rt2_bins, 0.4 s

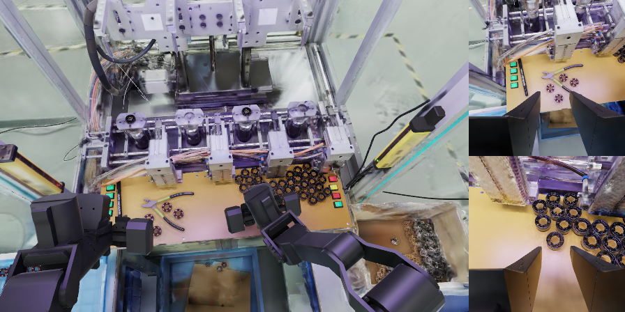R 400 -68 54, 66 11 -75, 16 -99 0, 30. L 330 240 233, 61 -8 -79, -14 -99 0, 31. Camera 149 22 832, 45 -5 -89, -9 -100 1

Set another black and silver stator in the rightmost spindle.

0 135 129 116 128 127 126 148 128 128 128 128 128 128 162
